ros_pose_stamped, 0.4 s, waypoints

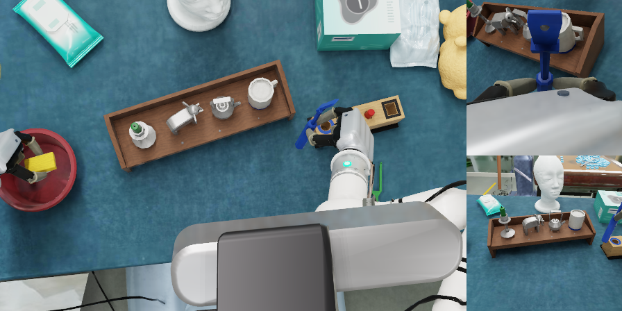R 392 -188 169, 36 69 -63, 62 -68 -39, 17, tips -6 78 129, -6 121 135, -13 89 82, -31 89 77, -50 95 73. L 386 336 129, -25 -51 -83, 90 19 -39, 34, tips -6 65 130, -5 123 137, 6 83 82, 24 84 76, 43 90 74. Camera 210 -16 1111, 15 -2 -99, -12 -99 0
right_pose: {position: {x: 0.3924, y: -0.1883, z: 0.1685}, orientation: {x: -0.867, y: -0.250, z: -0.299, w: 0.310}}
right_gripper: {position: 0.0165}
right_thumb: {thumb_x: -0.0060, thumb_y: 0.0784, thumb_z: 0.1293}
right_index: {index_x: -0.0058, index_y: 0.1212, index_z: 0.1354}
right_middle: {middle_x: -0.0135, middle_y: 0.0886, middle_z: 0.0825}
right_ring: {ring_x: -0.0309, ring_y: 0.0890, ring_z: 0.0771}
right_little: {little_x: -0.0496, little_y: 0.0947, little_z: 0.0735}
left_pose: {position: {x: 0.3860, y: 0.3364, z: 0.1293}, orientation: {x: 0.564, y: 0.771, z: -0.291, w: 0.053}}
left_gripper: {position: 0.0340}
left_thumb: {thumb_x: -0.0061, thumb_y: 0.0652, thumb_z: 0.1299}
left_index: {index_x: -0.0048, index_y: 0.1228, index_z: 0.1369}
left_middle: {middle_x: 0.0063, middle_y: 0.0834, middle_z: 0.0816}
left_ring: {ring_x: 0.0243, ring_y: 0.0841, ring_z: 0.0764}
left_little: {little_x: 0.0430, little_y: 0.0899, little_z: 0.0741}

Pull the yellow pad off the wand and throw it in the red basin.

right_pose: {position: {x: 0.4066, y: -0.2174, z: 0.1660}, orientation: {x: -0.837, y: -0.342, z: -0.345, w: 0.250}}
right_gripper: {position: 0.0000}
right_thumb: {thumb_x: -0.0060, thumb_y: 0.0781, thumb_z: 0.1294}
right_index: {index_x: -0.0058, index_y: 0.1209, index_z: 0.1353}
left_pose: {position: {x: 0.3879, y: 0.3686, z: 0.0805}, orientation: {x: 0.566, y: 0.784, z: -0.246, w: 0.064}}
left_gripper: {position: 0.0000}
left_thumb: {thumb_x: -0.0061, thumb_y: 0.0649, thumb_z: 0.1300}
left_ring: {ring_x: 0.0243, ring_y: 0.0841, ring_z: 0.0765}
left_little: {little_x: 0.0430, little_y: 0.0899, little_z: 0.0740}
